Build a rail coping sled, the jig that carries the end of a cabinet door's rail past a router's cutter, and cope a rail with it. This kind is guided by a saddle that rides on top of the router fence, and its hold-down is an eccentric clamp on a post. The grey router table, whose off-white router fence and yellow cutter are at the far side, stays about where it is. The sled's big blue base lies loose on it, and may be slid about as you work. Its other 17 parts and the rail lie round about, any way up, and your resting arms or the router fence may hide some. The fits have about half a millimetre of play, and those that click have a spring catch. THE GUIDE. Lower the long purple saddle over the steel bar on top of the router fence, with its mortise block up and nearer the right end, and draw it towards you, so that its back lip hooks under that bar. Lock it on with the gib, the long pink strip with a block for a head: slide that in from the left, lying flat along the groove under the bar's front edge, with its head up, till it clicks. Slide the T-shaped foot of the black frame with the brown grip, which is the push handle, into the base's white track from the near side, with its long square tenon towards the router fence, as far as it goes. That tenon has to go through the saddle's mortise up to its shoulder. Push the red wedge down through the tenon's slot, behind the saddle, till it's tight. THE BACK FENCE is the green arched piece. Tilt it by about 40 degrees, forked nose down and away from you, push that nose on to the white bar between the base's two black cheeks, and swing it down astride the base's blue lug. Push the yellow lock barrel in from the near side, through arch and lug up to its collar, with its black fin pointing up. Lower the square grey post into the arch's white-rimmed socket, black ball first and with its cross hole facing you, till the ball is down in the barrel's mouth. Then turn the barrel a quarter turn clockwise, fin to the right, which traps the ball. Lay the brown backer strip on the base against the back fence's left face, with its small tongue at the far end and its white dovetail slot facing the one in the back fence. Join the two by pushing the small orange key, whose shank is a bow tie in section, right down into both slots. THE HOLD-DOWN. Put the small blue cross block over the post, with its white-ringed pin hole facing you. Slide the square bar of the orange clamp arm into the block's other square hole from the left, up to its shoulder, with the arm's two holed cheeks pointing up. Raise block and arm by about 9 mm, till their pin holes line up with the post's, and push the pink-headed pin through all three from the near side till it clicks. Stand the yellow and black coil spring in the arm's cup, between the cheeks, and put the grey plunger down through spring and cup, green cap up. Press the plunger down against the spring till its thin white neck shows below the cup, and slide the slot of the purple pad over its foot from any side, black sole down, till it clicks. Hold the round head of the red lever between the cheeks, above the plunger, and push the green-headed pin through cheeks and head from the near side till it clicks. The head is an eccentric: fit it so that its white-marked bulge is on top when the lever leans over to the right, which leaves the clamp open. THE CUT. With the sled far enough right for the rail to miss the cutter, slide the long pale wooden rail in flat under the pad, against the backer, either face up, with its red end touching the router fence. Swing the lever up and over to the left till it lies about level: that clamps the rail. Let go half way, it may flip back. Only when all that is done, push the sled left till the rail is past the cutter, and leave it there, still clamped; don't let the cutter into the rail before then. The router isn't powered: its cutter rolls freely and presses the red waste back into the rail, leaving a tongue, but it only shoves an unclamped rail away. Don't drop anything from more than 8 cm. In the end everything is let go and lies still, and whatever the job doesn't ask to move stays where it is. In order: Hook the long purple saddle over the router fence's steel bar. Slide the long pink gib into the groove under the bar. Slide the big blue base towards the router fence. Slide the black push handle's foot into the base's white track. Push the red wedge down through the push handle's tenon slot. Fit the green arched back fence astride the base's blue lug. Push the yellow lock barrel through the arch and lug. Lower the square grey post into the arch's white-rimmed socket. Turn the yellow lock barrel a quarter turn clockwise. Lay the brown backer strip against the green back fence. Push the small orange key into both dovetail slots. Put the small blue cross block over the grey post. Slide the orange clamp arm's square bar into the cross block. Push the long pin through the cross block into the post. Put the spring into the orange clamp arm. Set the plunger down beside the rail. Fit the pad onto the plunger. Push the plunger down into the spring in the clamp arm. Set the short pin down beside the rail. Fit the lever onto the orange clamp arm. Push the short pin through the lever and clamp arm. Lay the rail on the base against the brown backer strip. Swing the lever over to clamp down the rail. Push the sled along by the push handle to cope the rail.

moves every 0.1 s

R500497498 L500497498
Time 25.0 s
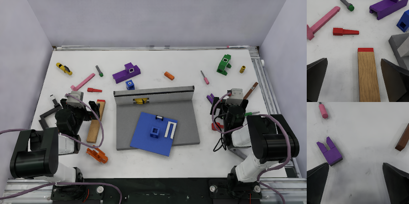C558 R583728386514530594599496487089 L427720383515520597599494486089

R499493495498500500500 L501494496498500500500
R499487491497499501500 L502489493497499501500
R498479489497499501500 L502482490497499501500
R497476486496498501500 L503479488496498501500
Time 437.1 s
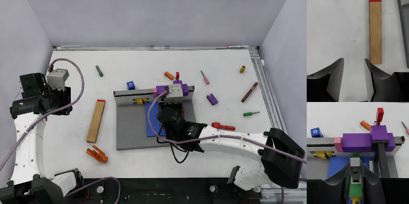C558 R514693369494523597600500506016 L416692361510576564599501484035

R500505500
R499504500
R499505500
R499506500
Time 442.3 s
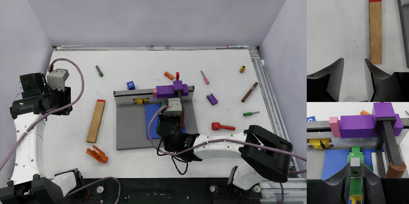C558 R514706365495519598600502505016 L416692361510576564599501484035

R499511487496496495490
R499511488496495495490
R499511488496496495490
R499511488496495495490
R499511488496495495490
R499511488496495495490
R499511488496495495490
R499511488496495495490
R499509491497497496490
R499506494498498497490
R499503497499499498490
R499500499500499500490
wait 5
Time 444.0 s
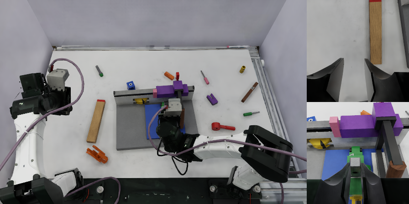C558 R514706365495519598600502505016 L416692361510576564599501484035

hold
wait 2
R499500499500500500516
R499500499500500500516
R499500499499500500515
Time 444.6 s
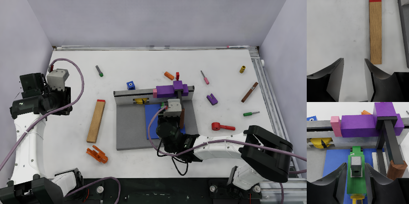C558 R513706365494519598600502506030 L416692361510576564599501484035

hold
hold
hold
R502500501
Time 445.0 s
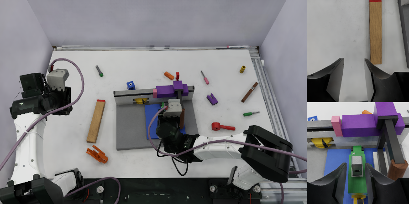C558 R513706364494519598600503506030 L416692361510576564599501484035

R502494496
R502487491500500499500
R501481486
R501475484
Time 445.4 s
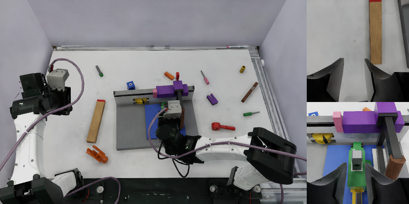C558 R513705361492521597600501508030 L416692361510576564599501484035

R503476486502502501500
R504478490502503501500
R502481493501504501500
R501483496501504501500
